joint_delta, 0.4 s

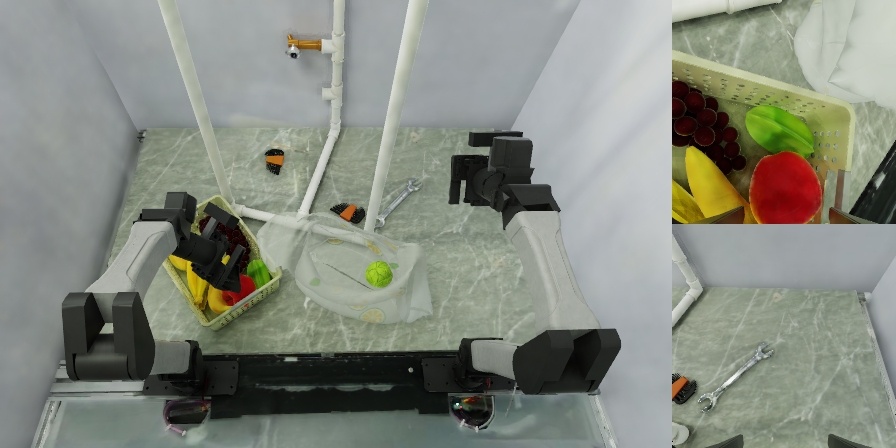R joints 1 72 72 -41 0 -1, 337 -303 233, 75 1 -66, 2 -100 1, 74. L joints 0 77 51 -58 33 36, 193 236 85, 8 -55 -83, -63 -68 38, 74. Camera -177 18 953, 52 -3 -86, -2 -100 3

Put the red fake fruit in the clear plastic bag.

L483515474540490475500
